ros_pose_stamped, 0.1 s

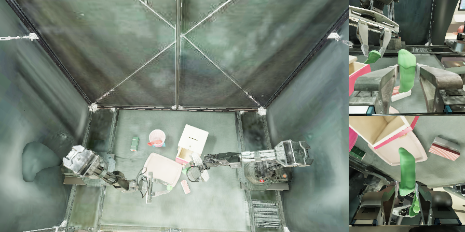R -22 -56 161, -13 70 -70, -81 -49 -33, 29. L -110 38 174, 0 -100 -2, -100 0 0, 26. Camera -221 -1 1237, 44 1 -90, 3 -100 0
right_pose: {position: {x: -0.0222, y: -0.0560, z: 0.1606}, orientation: {x: -0.832, y: 0.400, z: 0.228, w: 0.310}}
right_gripper: {position: 0.0292}
left_pose: {position: {x: -0.1105, y: 0.0382, z: 0.1739}, orientation: {x: 0.508, y: -0.504, z: 0.494, w: 0.494}}
left_gripper: {position: 0.0258}

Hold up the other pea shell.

right_pose: {position: {x: -0.0025, y: -0.0524, z: 0.1604}, orientation: {x: -0.877, y: 0.361, z: 0.207, w: 0.241}}
right_gripper: {position: 0.0124}
left_pose: {position: {x: -0.1105, y: 0.0382, z: 0.1740}, orientation: {x: 0.508, y: -0.504, z: 0.494, w: 0.494}}
left_gripper: {position: 0.0127}
